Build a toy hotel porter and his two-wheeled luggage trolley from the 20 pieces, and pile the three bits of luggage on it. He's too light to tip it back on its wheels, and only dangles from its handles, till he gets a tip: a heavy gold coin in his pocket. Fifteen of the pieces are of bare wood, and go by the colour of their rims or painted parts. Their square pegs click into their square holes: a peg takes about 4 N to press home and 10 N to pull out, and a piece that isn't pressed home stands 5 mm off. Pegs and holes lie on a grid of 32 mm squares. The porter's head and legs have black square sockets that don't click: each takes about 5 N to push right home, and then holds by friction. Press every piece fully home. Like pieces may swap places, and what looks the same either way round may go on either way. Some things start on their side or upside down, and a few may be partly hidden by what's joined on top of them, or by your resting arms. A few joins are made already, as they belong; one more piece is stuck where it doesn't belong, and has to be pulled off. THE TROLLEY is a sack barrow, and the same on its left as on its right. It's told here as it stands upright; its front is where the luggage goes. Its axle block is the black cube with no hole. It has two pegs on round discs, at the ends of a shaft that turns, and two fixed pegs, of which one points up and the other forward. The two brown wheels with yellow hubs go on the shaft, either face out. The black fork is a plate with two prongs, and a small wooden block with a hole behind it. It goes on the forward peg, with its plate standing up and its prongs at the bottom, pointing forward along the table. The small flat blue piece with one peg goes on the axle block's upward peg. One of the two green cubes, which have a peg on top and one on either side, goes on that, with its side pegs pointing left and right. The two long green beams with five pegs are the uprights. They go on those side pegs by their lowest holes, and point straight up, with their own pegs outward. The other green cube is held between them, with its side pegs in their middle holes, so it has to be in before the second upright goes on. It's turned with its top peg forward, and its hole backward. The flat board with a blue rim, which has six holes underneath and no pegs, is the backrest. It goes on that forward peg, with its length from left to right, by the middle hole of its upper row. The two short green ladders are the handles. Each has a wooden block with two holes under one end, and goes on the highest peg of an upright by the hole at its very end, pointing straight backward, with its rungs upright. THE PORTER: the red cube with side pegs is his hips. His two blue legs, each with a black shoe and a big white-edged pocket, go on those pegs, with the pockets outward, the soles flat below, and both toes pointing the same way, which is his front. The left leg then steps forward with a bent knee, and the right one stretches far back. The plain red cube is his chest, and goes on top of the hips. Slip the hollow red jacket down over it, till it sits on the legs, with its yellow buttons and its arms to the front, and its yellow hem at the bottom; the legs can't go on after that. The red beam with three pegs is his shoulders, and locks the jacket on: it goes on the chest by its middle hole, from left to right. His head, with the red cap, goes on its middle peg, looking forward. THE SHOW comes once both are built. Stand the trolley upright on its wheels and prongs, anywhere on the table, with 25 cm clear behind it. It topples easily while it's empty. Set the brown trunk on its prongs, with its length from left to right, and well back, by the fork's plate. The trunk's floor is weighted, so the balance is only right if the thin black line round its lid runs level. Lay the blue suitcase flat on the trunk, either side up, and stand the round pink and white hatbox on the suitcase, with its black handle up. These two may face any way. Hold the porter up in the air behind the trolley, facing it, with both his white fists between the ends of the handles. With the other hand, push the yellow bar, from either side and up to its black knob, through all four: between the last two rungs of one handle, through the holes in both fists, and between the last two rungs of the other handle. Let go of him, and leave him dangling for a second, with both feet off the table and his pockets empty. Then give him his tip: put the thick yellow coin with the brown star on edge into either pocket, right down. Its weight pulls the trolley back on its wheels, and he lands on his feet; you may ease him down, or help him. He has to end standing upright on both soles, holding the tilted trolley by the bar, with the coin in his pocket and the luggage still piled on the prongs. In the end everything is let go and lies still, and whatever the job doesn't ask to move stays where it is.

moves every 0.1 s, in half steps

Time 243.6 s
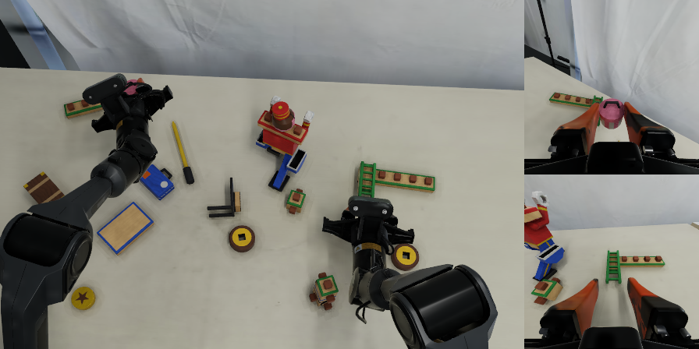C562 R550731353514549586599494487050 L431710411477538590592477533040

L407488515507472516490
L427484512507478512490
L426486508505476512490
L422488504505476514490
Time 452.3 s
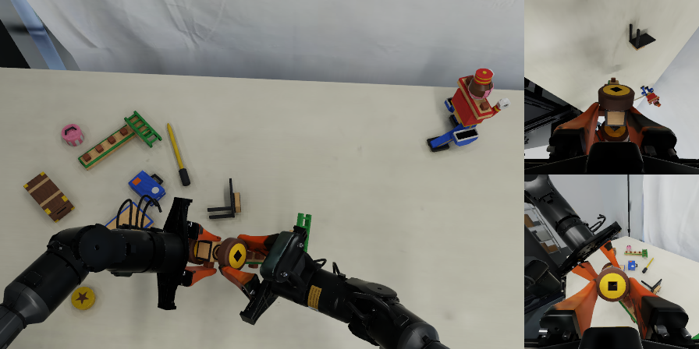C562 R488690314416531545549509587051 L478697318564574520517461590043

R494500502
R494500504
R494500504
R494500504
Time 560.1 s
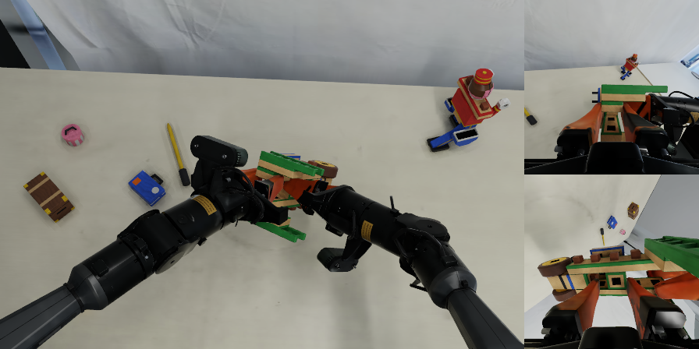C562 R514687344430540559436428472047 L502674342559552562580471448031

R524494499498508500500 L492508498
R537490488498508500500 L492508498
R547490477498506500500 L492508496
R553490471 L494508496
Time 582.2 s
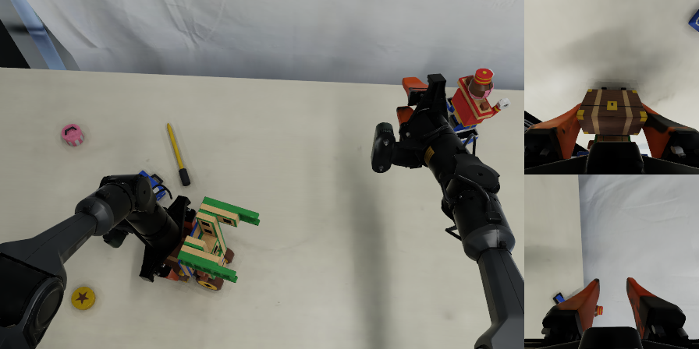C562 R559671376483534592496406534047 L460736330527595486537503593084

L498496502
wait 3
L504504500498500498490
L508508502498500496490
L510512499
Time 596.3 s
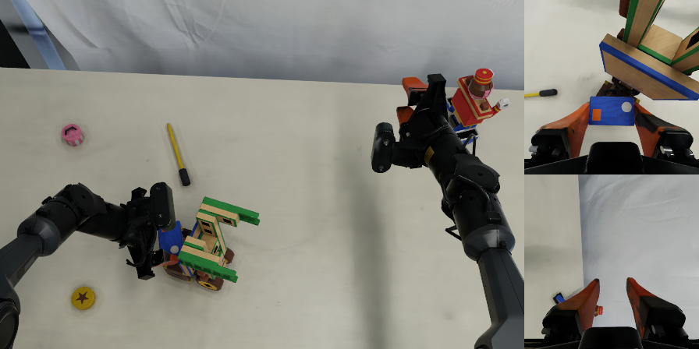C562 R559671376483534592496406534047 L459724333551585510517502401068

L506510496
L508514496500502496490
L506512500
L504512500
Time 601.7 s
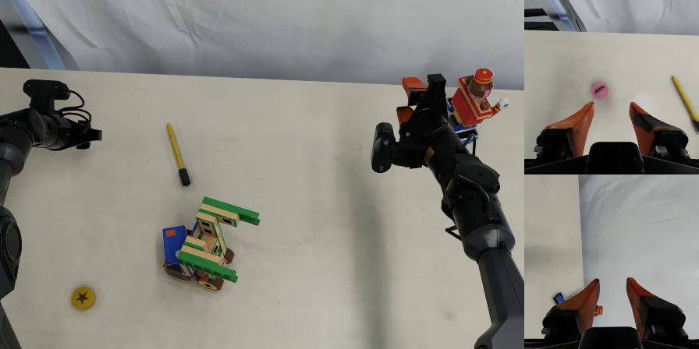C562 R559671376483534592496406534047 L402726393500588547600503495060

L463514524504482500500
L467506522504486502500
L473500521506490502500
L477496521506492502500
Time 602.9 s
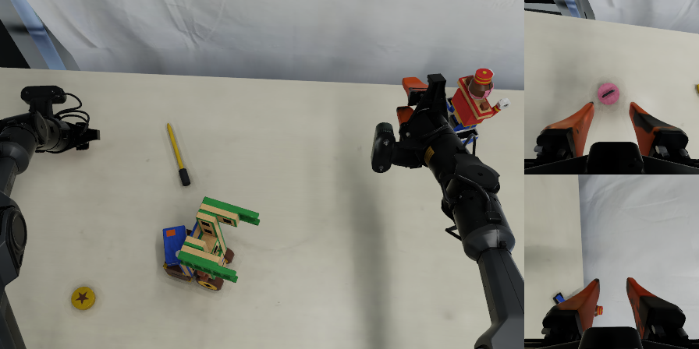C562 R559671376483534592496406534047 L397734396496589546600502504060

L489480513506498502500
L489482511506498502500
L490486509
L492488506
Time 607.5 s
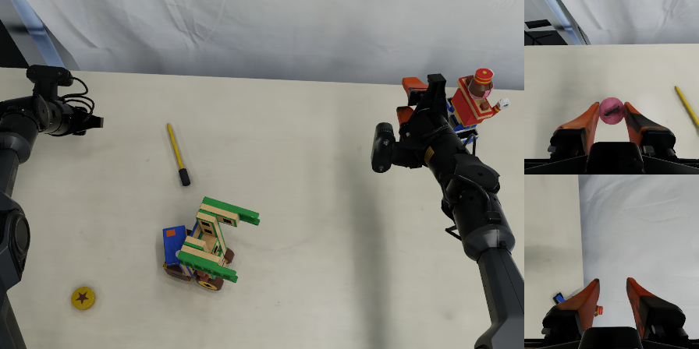C562 R559671376483534592496406534047 L404721399498586551599508489041

L589404449506548506490
L583426445504544506490
L577440446502542504490
L562454455502534504490
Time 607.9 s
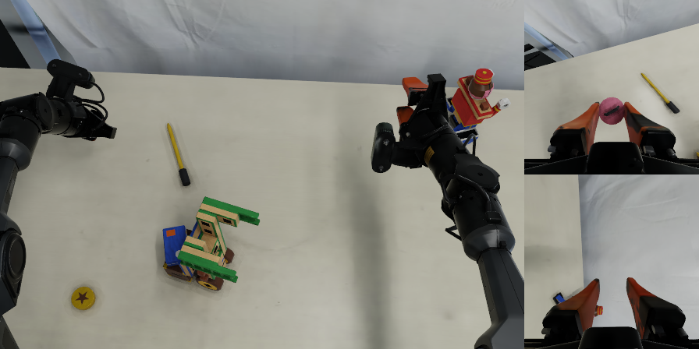C562 R559671376483534592496406534047 L417710391508586550593512465041

L560462453502534502490
L561466447502536502490
L554470453502530500490
L555472449502534500490
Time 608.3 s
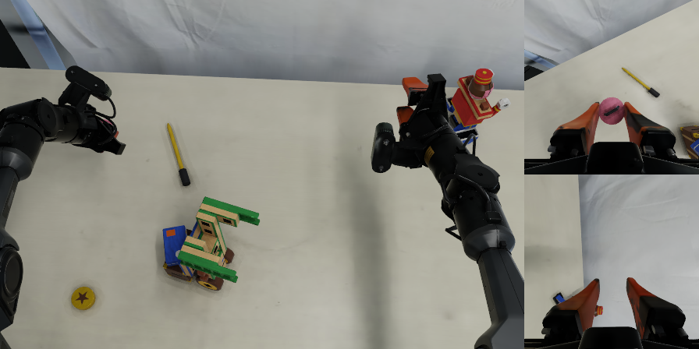C562 R559671376483534592496406534047 L425707383516587547585513448041

L559474443500536500490
L551478449500532500490
L555480445502532500490
L557482439502534498490
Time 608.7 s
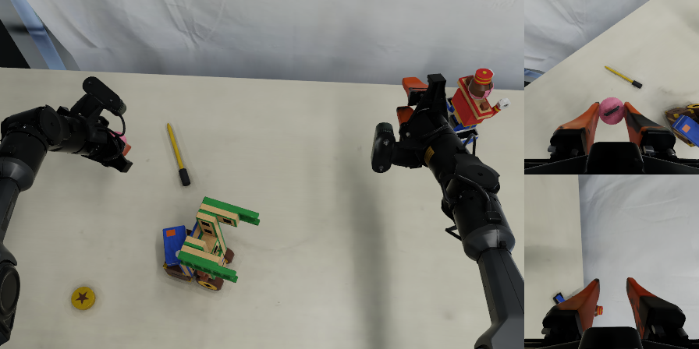C562 R559671376483534592496406534047 L434705375523587543574513434041

L547482447502530498490
L551484443502534498490
L553486437500536498490
L547488443500530496490
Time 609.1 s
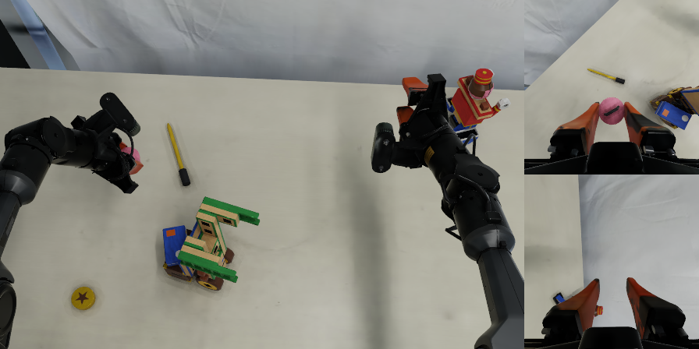C562 R559671376483534592496406534047 L441704365531588537560512421041

L547492437500532496490
L549496433500534494490
L543498440500532494490
L545500436500534494490
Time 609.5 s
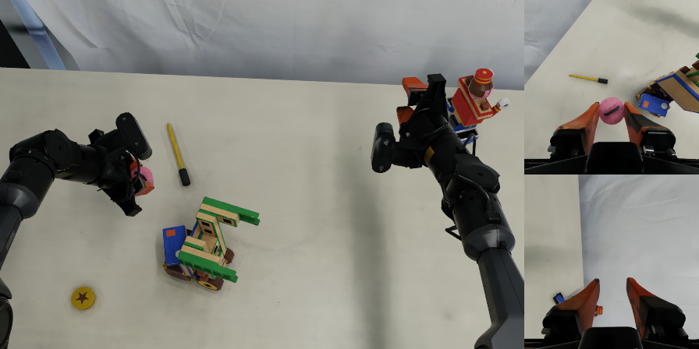C562 R559671376483534592496406534047 L447705355538588529545510411041

L546504429498534494490
L541504436498530494490
L540508430496532492490
L540512426495534490490
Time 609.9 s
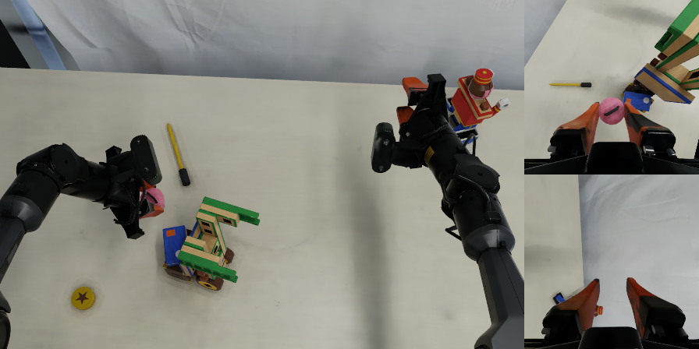C562 R559671376483534592496406534047 L453707345544588520529507405041

L536512430496532492490
L535512438496526492490
L529512448496522492490
L526512455496518492490
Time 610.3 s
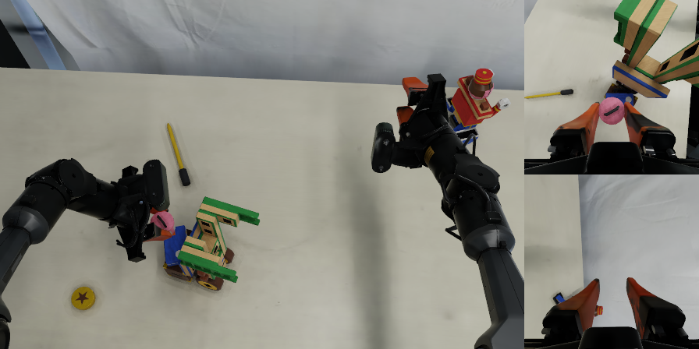C562 R559671376483534592496406534047 L458711336548587510515503401041

L522510461498514492490
L516506469498510492490
L515504479500506494490
L513504489502504494490
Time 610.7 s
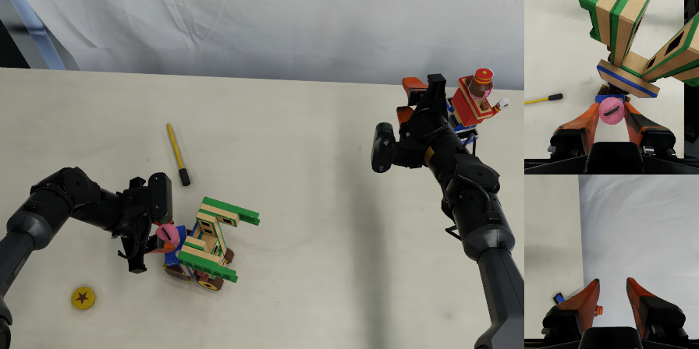C562 R559671376483534592496406534047 L459713331550586505509500400041

L514508491
L512510497
L510512499
L510512501
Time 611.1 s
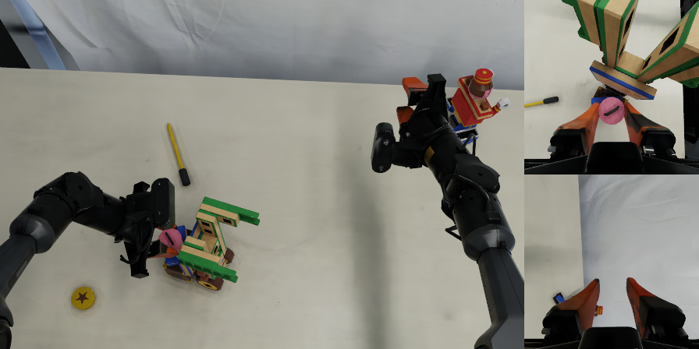C562 R559671376483534592496406534047 L461715330551586504508501400041

L508510502
L506506502
L504504502
L504504502
L504502502
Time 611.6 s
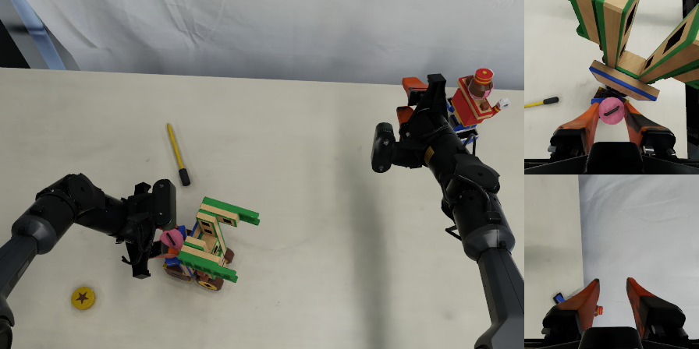C562 R559671376483534592496406534047 L461715330551586505508501400041

L504502502
L504502500
hold
hold
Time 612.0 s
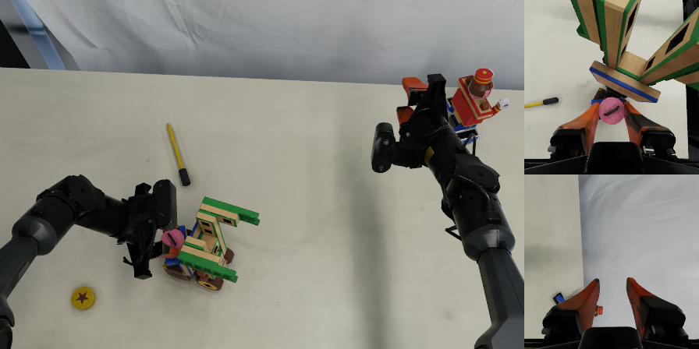C562 R559671376483534592496406534047 L461716330552585506509501400041

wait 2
L504506500
L508510502500500498490
L510514501
L508514502
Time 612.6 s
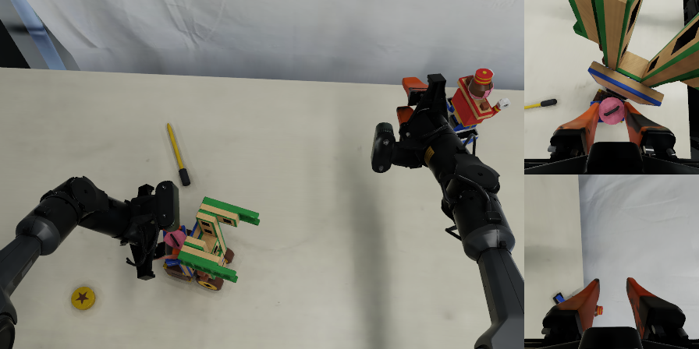C562 R559671376483534592496406534047 L463717330553585506509501400041

L506512500
L504510500
L502508498
L502508498
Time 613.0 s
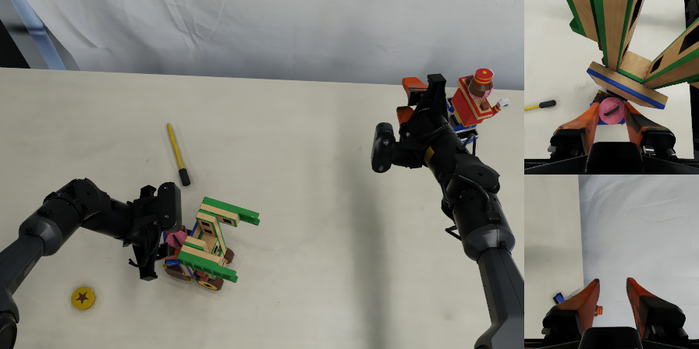C562 R559671376483534592496406534047 L463718330553585506509502400041

L500510498
L500510496498500500514
L500508496498500500513
L500508496498500500511
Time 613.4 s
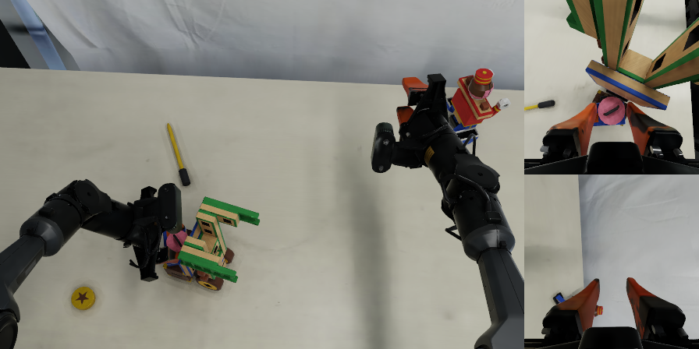C562 R559671376483534592496406534047 L463719330553585506509502400052

L500504498
hold
hold
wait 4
R528494504502510504500 L486484499
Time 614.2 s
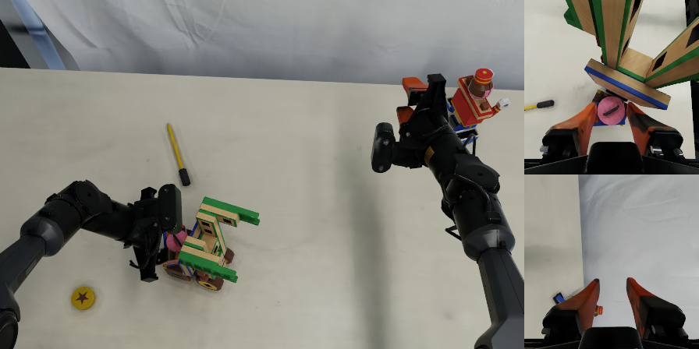C562 R559671376483534592496406534047 L463719330553585506509501400052

R559488509504520506500 L474466499
R579486512507528510500 L450456497
R595488513505534512500 L430446498
R597490511505534512500 L422444498
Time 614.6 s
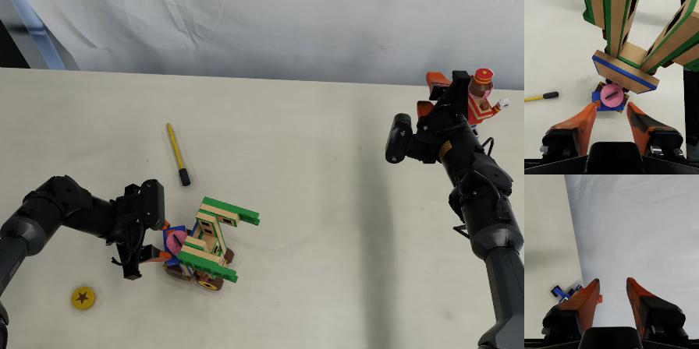C562 R570669378495531595504405532047 L456715330554584505510500401052

R599494509503534514521 L428456506500496504500
R598498505501534514521 L437468513496492506500
R594500503501534514511 L445478519494490508500
R584504500501530512500 L463480522492486508500
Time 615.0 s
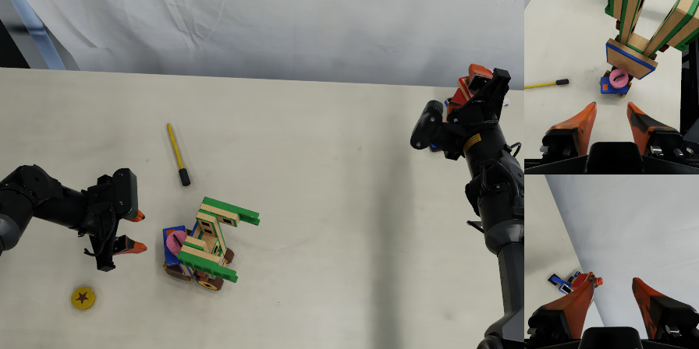C562 R585669379510531594517406529066 L446710332551586507514499401052

R576508498499528510500 L479486523490482509500
R572510498499528510500 L489490525489480511500
R572510496499528510500 L491492525487478511500
R580520494497530514500 L496492530487474513500
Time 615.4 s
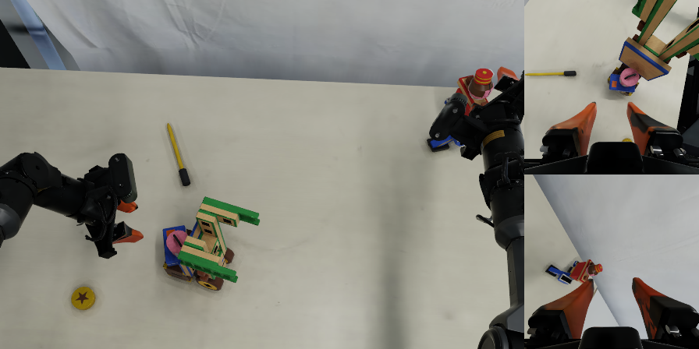C562 R596671378522534591526408528066 L444709337546589508526495404052

R584530490495532518500 L496490536485470513500
R574532490495528516500 L496492532487472511500
R571538488493528520500 L494492532487470513500
R571544488491530521500 L496494534487466513500
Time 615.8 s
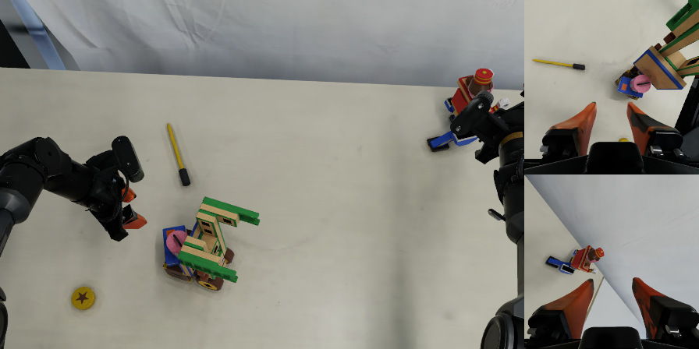C562 R607677376532541585540412527066 L444709343539592508542490410052

R563538489491524519500 L496494530489470513500
R561546487489524523500 L496496534489468513500
R559554485488524529500 L496496538489464513500
R545546488491520525500 L498496530493470510500
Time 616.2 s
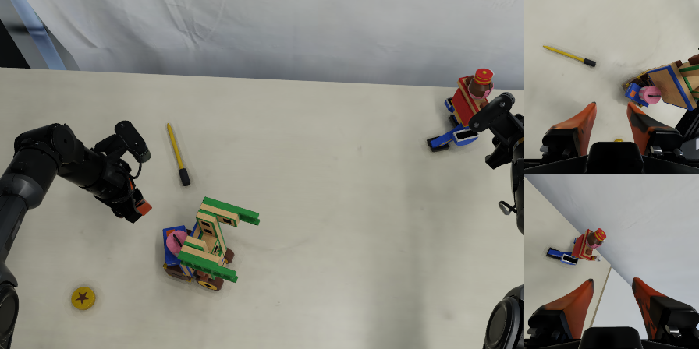C562 R616685374537551577555421526066 L445709349532594509559488420052

R541556486490520529500 L498498534493466510500
R539562488488520533500 L498498540493460512500
R530546490491514525500 L498498534495468510500
R522554493492512530500 L498498536497466510500
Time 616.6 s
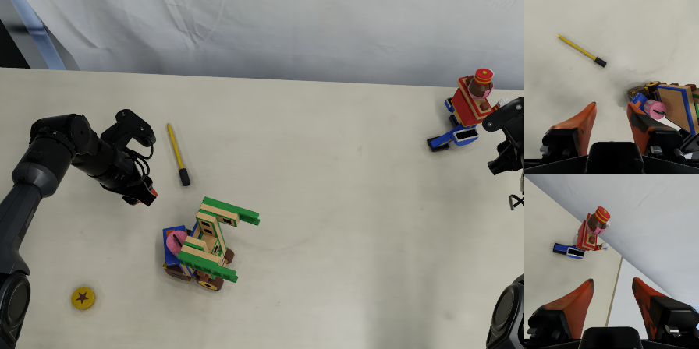C562 R621695372535562570569432525066 L445710355525596510573488433052

R518560495490510535500 L498498540497462512500
R510570501490510545500 L503500548497454512500
R500574504491508549500 L503500550499448512500
R487570515495504550500 L505502550501448510500
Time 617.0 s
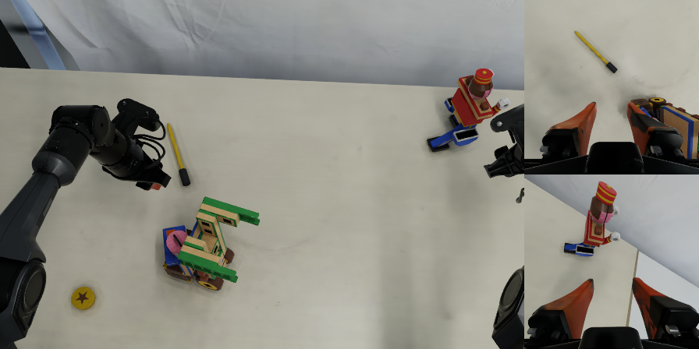C562 R621707372522574564584452525066 L446712362516598512588491453052

R477564521499500550500 L505502550501448510500
R468556532505496550500 L507502552503448510500
R462550538507492550500 L507504552505448510500
R458542544511490548500 L507508548505446510500
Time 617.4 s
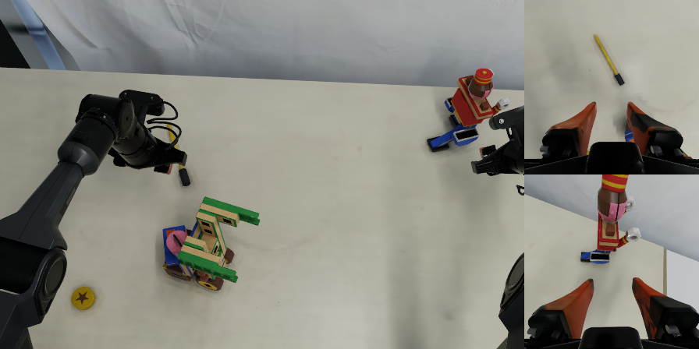C562 R615717378500576565594478526066 L449715369508598516598496479052

R456534546514490545500 L506510546506446508500
R464530546512492533500 L508514544508446508483
R474526543509494522500 L510516544508448508483
R487514527507496510500 L514522541510448507491
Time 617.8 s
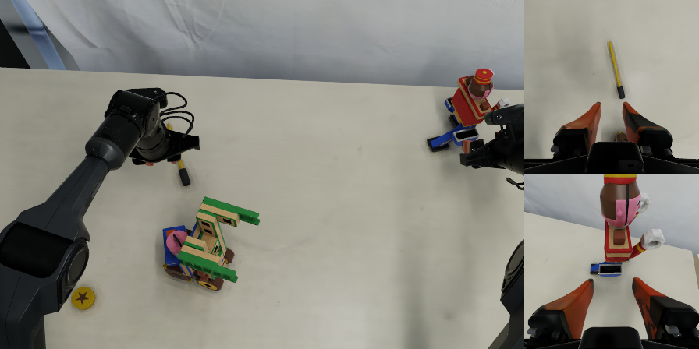C562 R610724385485571568596494528066 L451720376498598518600500508036

R495504512504498504500 L518528537512448505500
R498496504 L523530515510462503500
R498494502 L526526499508476504500
R498494502 L526518493508488502500
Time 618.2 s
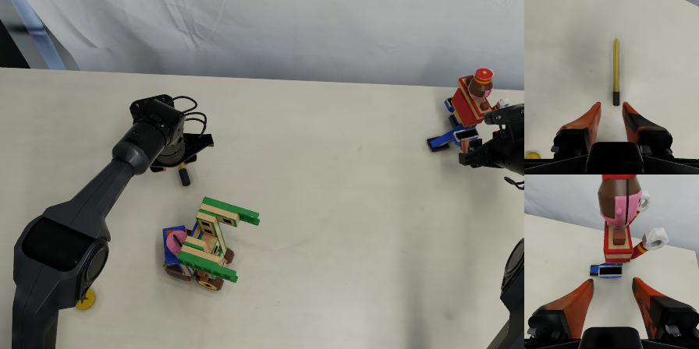C562 R610724385484571569596495528066 L455726376492598519596503528036

R498494502 L520516491508494502500
R498496502 L514512493506496502500
L508502502508496502500
L504498506508498502500
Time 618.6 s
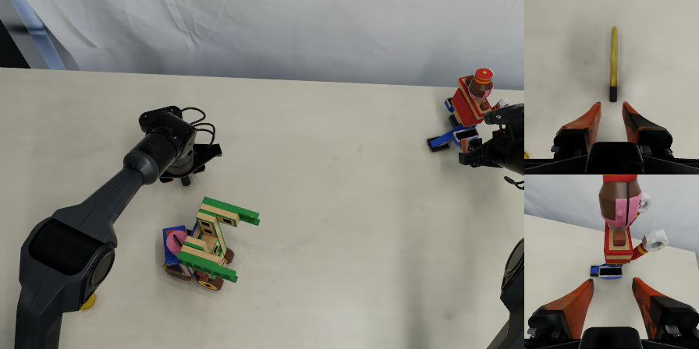C562 R610724386484570569596494528066 L458730373491598519595503530036

L503500510508498502500
L501502510506500502500
L500504508
L500508508
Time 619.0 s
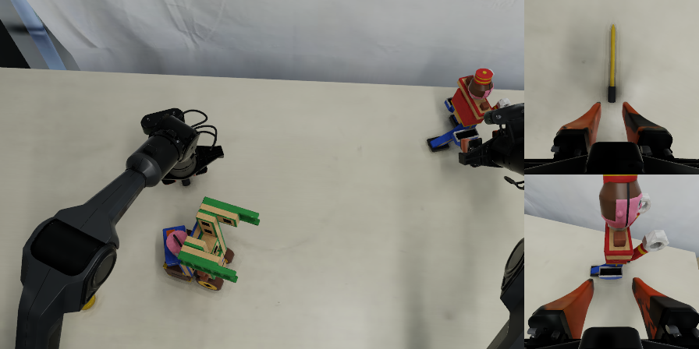C562 R610724386483570569596494528066 L459732373491598520595503530036

L500508508
L498502508
L496498508
L496494508
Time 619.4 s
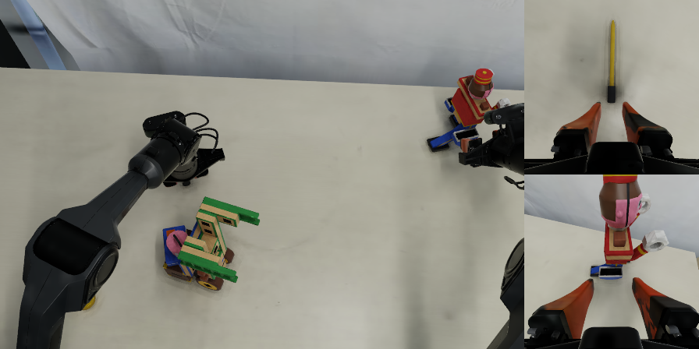C562 R610724386483570569596494528066 L459733373491598520595503530036

L497492510
L497492510
L497492510
L496492508
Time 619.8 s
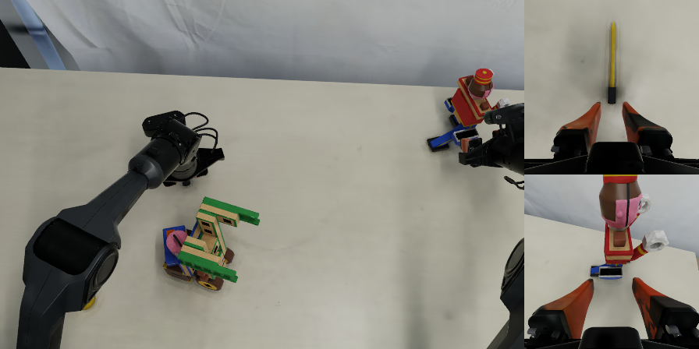C562 R610724386483570569596494528066 L459733374490597521595503530036

L498494506
L500494504
L500494502
L500496502
L500496502
L502496502
hold
L500496502
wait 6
R494506508
R491514517
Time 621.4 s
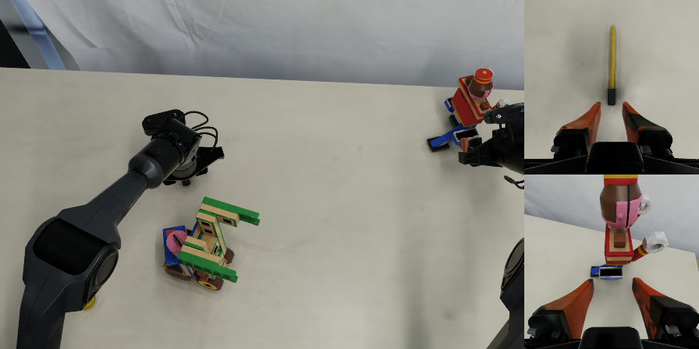C562 R609724386483570570596494529066 L459733374490597522595503530036

R489522523
R491530523
R495530518
R501526516
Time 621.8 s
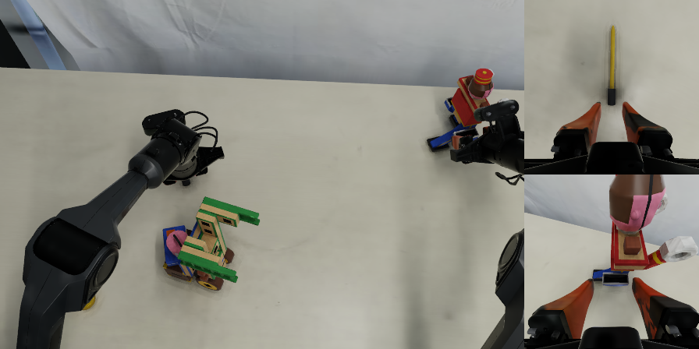C562 R606727389481570569595495531066 L459733374490597522595503530036

R505518512
R507516512
R507516512
R507518514
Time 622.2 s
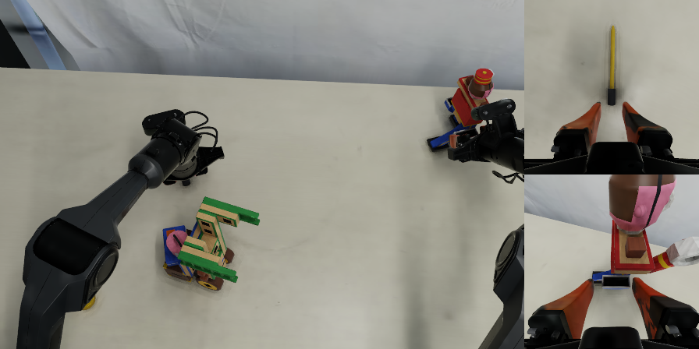C562 R606728391481570569595495531066 L459733374490597522595503530036

R507518512
R506516508
R508514506
R508510506
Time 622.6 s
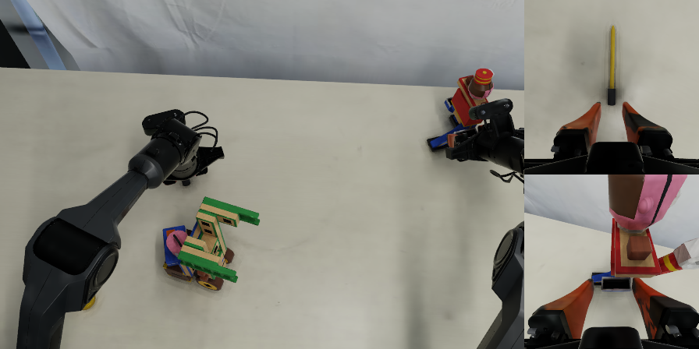C562 R606729392481570569595495531066 L459733374490597522595503530036

R508510504
R508508504500506498460
R508510502500504498460
R506510500500504500460
